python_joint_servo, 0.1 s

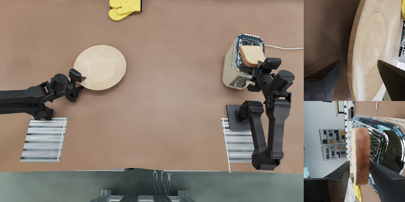R joints -3 5 27 -39 0 90, 191 -534 226, 95 -5 -30, -30 1 -96, 30. L joints -56 53 7 6 -15 -103, 181 342 44, 64 -46 -62, 50 -36 79, 55. Camera -274 -25 946, 36 -1 -93, 1 -100 2
right.servo_j([-0.057, 0.082, 0.464, -0.682, -0.004, 1.566])
right.gripper.move(0.030)
left.servo_j([-0.972, 0.922, 0.118, 0.107, -0.269, -1.795])
left.gripper.move(0.055)

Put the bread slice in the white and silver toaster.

right.servo_j([-0.070, 0.096, 0.516, -0.757, -0.012, 1.562])
left.servo_j([-0.983, 0.893, 0.122, 0.068, -0.277, -1.804])
left.gripper.move(0.056)
